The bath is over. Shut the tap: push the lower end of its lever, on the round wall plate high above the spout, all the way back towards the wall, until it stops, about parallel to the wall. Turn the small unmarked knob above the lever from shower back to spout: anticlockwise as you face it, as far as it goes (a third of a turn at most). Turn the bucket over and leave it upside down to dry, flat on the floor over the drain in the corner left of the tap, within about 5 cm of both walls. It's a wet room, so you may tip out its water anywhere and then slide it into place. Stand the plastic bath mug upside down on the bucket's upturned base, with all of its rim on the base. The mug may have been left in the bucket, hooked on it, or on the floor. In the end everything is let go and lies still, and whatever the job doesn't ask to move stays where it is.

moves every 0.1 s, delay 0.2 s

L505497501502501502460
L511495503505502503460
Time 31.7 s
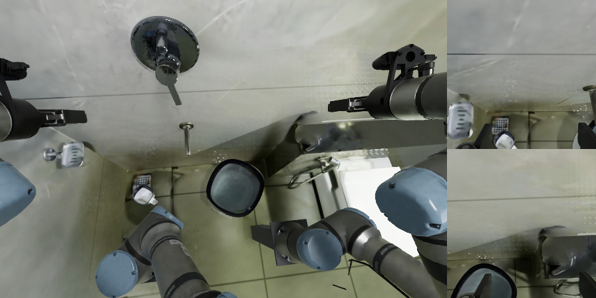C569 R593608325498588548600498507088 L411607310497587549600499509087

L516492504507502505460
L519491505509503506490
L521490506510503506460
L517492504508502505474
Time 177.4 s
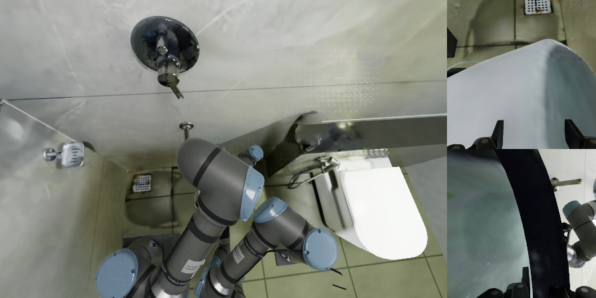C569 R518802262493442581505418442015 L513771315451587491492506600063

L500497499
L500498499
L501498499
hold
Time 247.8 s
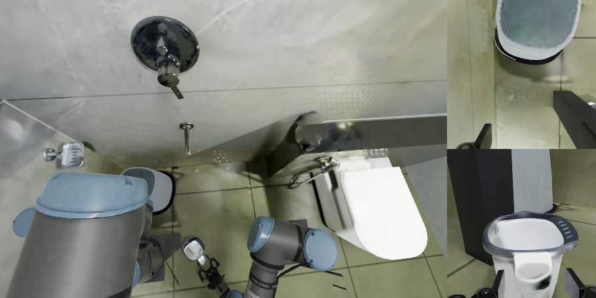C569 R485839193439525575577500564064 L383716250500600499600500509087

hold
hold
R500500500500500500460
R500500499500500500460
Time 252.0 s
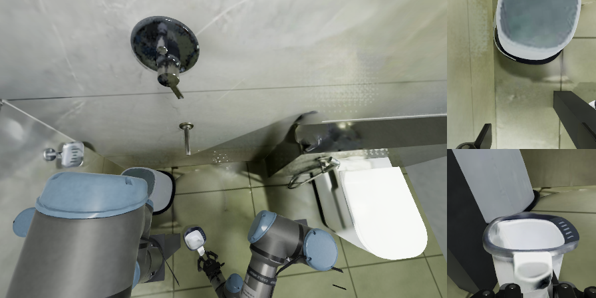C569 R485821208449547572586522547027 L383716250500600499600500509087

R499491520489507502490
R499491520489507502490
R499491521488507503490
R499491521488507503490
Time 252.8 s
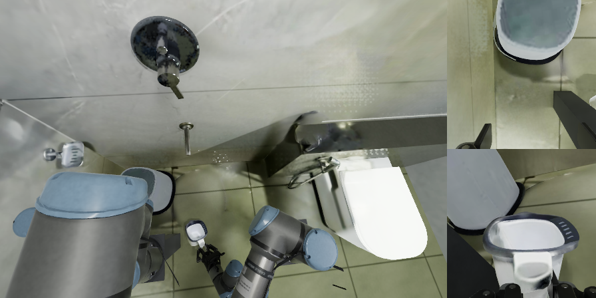C569 R485817218455558567589533531027 L383716250500600499600500509087

R498490522487507503490
R498491519489506503490
R498490519489506503490
R498490519489506504490
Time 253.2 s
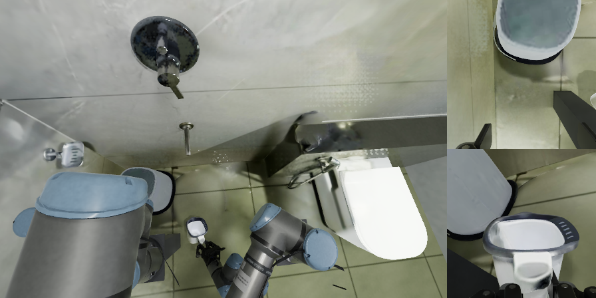C569 R485816223457564564590538522027 L383716250500600499600500509087

R497490520488507504490
R497489521488507505490
R497490520489506504490
R497490520489506505490
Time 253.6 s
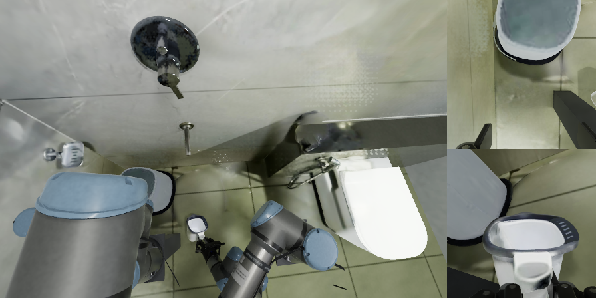C569 R484813227458568560589543514027 L383716250500600499600500509087

R496490521489506505490
R496489521489506506490
R495489521488506507490
R496490519490505506490
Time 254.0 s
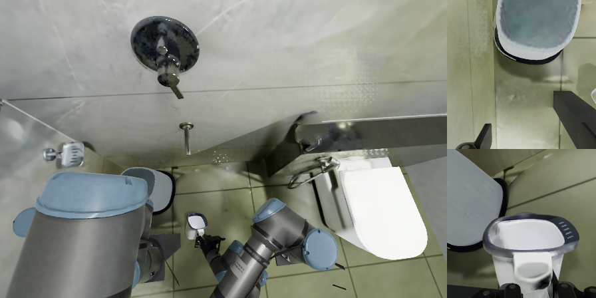C569 R483811232458572555588548505027 L383716250500600499600500509087

R495489519490505507490
R495488519490505507490
R494488519489505508490
R493487520489505509490
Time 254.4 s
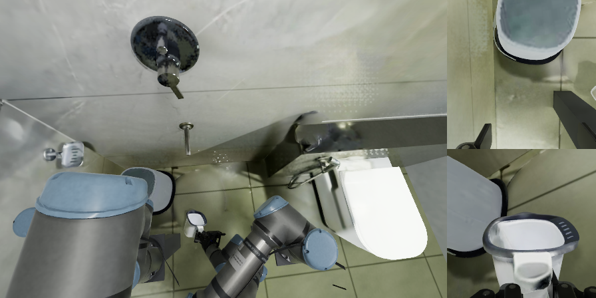C569 R482808236456574550585553496027 L383716250500600499600500509087

R494489517491505508490
R493488517491504508490
R492488516491504509490
R491487517491504510490
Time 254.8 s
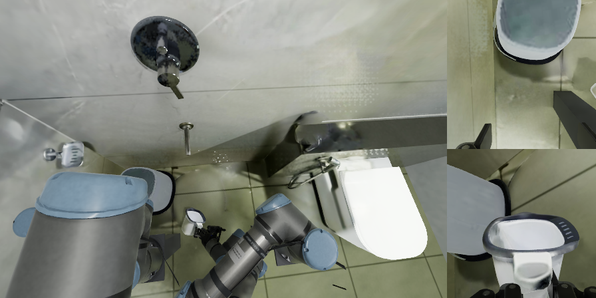C569 R480806240453575546581558488027 L383716250500600499600500509087

R490486517490505511490
R492488515492504509490
R491488514492504510490
R490487514492503510490
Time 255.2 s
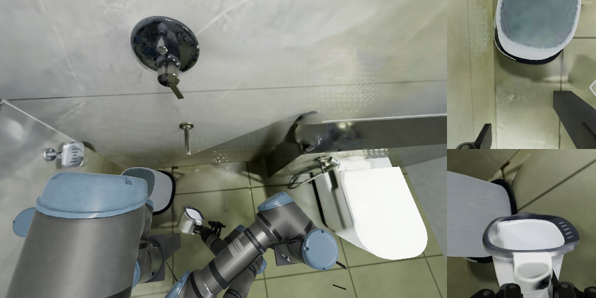C569 R478803244448574542575563481027 L383716250500600499600500509087

R489486514492503511490
R488485515491504512490
R490488512493503510490
R490488512493503511490
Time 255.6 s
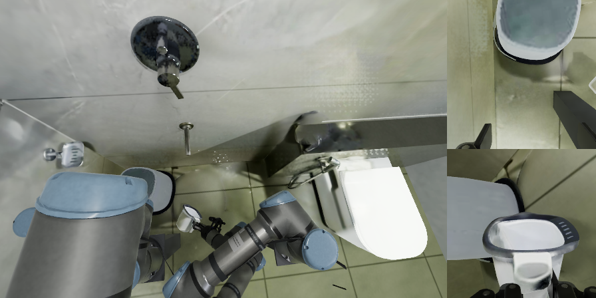C569 R476800247443572538569568474027 L383716250500600499600500509087

R489487512494503512490
R488486512493503513490
R486485513493503514490
R486484513493504514490
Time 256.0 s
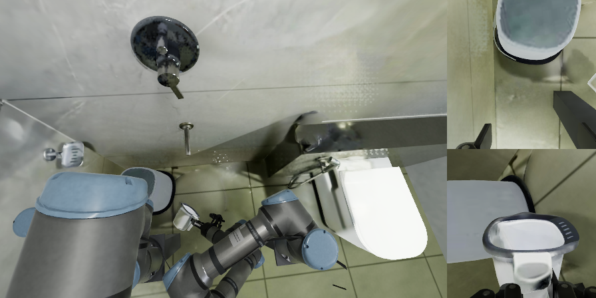C569 R473797250437569536561573469027 L383716250500600499600500509087

R485484514492504515490
R485484514492504515490
R485484514492504515490
R486483514492503515490
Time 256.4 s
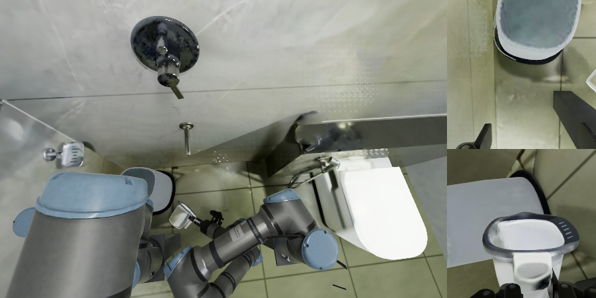C569 R469793253430563534551577462027 L383716250500600499600500509087

R486483514492503515490
R486483514492503515490
R486483513492504515490
R486483513493504515490
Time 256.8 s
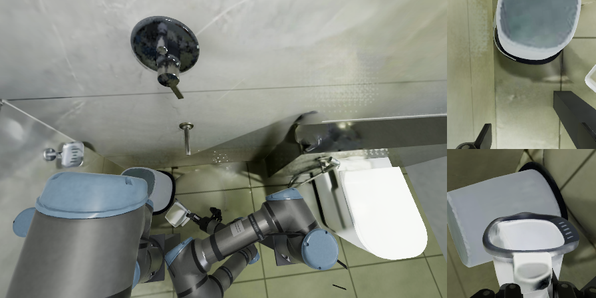C569 R466789256423556532540580456027 L383716250500600499600500509087

R485483513493504515490
R485484514493504515490
R485484514492504515490
R486484514492503515490
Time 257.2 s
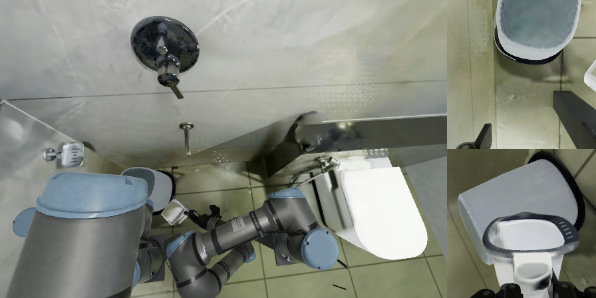C569 R462785259418547531528582450027 L383716250500600499600500509087

R486483514492503515490
R486483514492503515490
R486483514492503515490
R486483514492504515490
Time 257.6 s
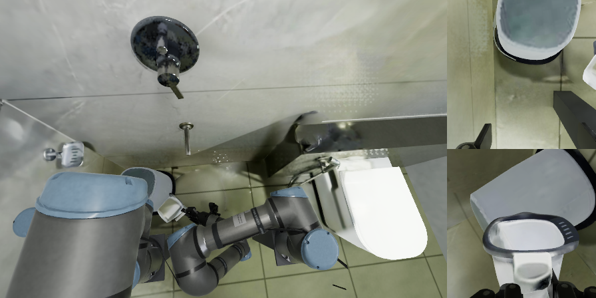C569 R458781262413539530516581444027 L383716250500600499600500509087

R486483514492504515490
R486483514492504515490
R486484514492504515490
R486484514492504515490
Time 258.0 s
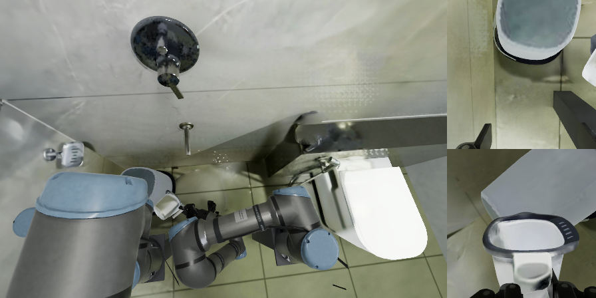C569 R455777265410530531504578438027 L383716250500600499600500509087

R486484514492504514490
R486483514492503514490
R486483514492503515490
R486483514492503515490
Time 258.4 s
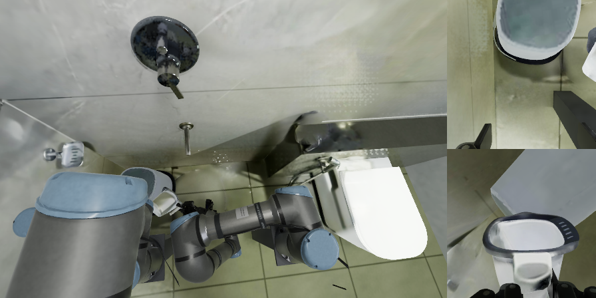C569 R451773268408520532493574433027 L383716250500600499600500509087

R486482514492504515490
R486483514493504515490
R486483514493504515490
R490487511494503511490
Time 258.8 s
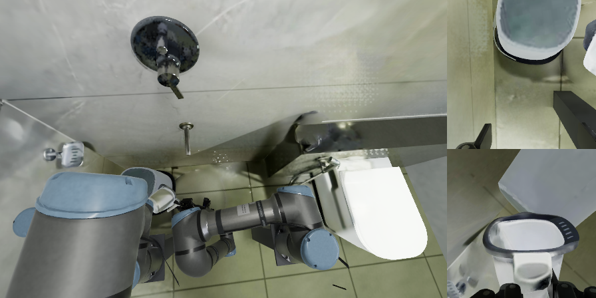C569 R448769271406511534482568429027 L383716250500600499600500509087

R489488511494502511490
R489489511493502511490
R487488512493502512490
R485487513492502513490
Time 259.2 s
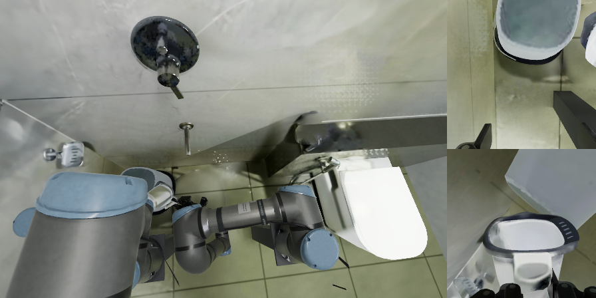C569 R445766274407503535474562426027 L383716250500600499600500509087

R488489511494502511490
R487491511493501510490
R485493511493500510490
R483494512492500510490
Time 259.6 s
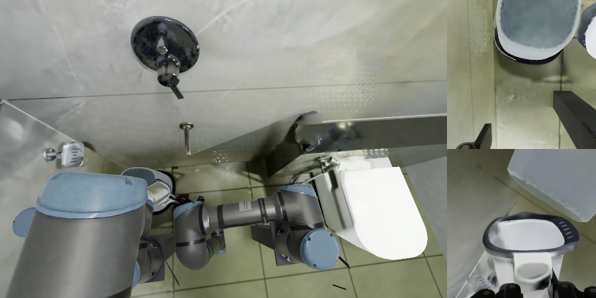C569 R441763277407496537467555423027 L383716250500600499600500509087

R481495513492499510490
R481496513492499510490
R481497513491498509490
R480499512491498509490
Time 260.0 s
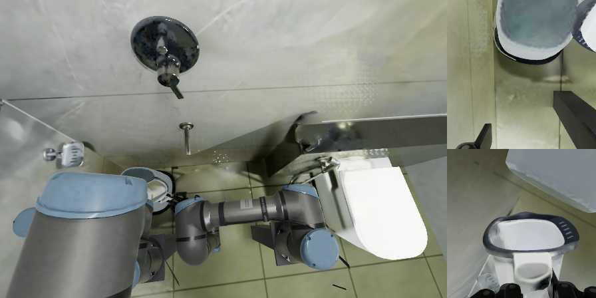C569 R437762279408490537463547420027 L383716250500600499600500509087

R480500512491497508490
R479501512491497507490
R479502512492496507490
R480502511492496507490
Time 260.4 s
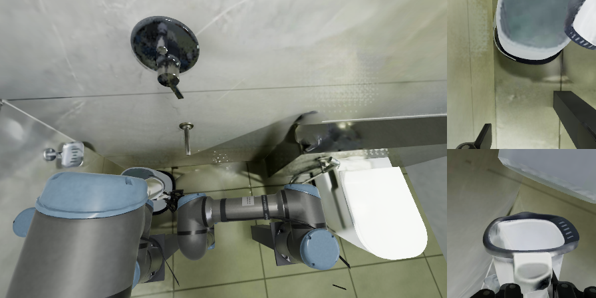C569 R432761282408486536462538416026 L383716250500600499600500509087

R480503511492496506490
R480504511492496506490
R479505511493495505490
R479506511493495505490
